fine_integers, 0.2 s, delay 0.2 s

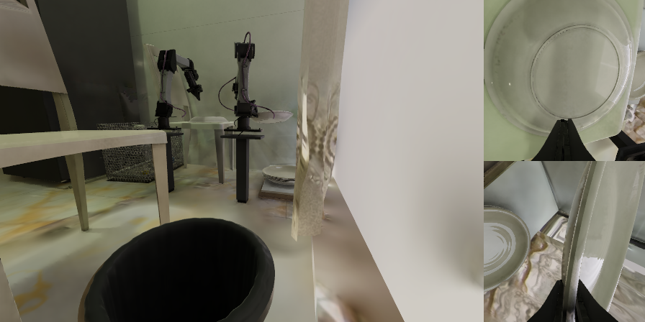R 317 -243 463, 63 -47 -62, 61 -20 77, 7. L 367 216 585, 18 -32 -93, 13 -93 34, 0. Camera -973 -550 456, 93 30 -23, 30 -95 0
31679,-24307,46312,19196,12189,3893,721,36729,21613,58549,27847,2294,2223,0

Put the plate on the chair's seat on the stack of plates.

32922,-26334,43351,20271,8468,4143,0,35508,25977,53475,30967,2587,416,0
